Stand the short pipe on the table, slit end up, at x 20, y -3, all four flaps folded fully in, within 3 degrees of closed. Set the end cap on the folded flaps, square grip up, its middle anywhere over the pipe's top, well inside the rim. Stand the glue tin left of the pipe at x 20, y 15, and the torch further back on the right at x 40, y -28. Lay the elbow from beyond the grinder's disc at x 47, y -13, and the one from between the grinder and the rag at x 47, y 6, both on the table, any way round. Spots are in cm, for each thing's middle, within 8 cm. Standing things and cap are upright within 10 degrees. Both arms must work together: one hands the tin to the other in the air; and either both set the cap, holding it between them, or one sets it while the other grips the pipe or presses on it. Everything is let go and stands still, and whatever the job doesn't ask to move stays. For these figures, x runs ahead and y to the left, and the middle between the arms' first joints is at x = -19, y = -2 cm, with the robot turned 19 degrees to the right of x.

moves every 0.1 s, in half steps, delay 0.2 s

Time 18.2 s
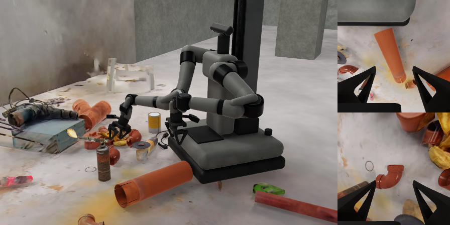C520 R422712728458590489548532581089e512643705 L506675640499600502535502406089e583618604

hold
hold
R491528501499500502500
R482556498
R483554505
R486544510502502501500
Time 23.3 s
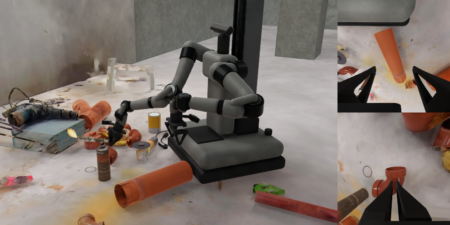C520 R414719726457590490549533581019e504638711 L506675640499600502535502406089e583618604

R503500497501500498540
R504502501503500499534
R504502501503500499517
R506504502501500498506
R505506504
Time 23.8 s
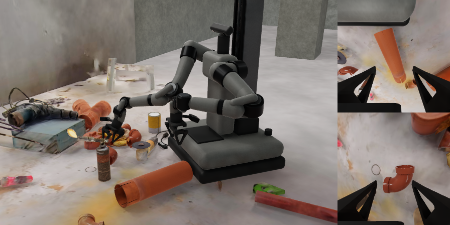C520 R413714722455589488548535581087e504635707 L506675640499600502535502406089e583618604

R504504501
hold
hold
hold
hold
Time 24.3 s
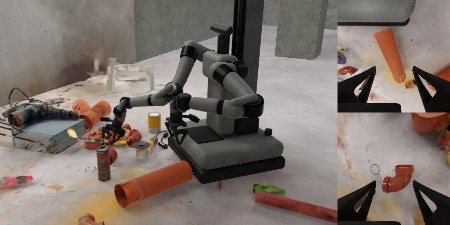C520 R413714722456589488548534581089e504635707 L506675640499600502535502406089e583618604

hold
R494496504501498503500e499502502
R476486519507494509500e497508509
R453468536513486517500e494518521
R430450551516478525500e492526533
R419440558521470529500e490532545
R421436552527460531500e493538553
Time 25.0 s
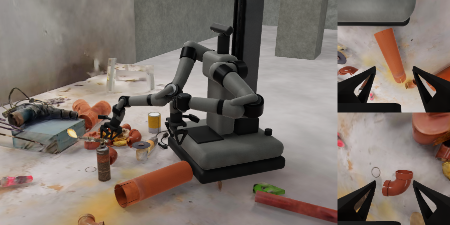C520 R407710725450586490539533586089e504637709 L506675640499600502535502406089e583618604

R429432536529452530500e498542559
R444438513532444524500e499542566
R466454489532438516500e503542572
R490478471533434508500e507540573
R516504457534432500500e513538575
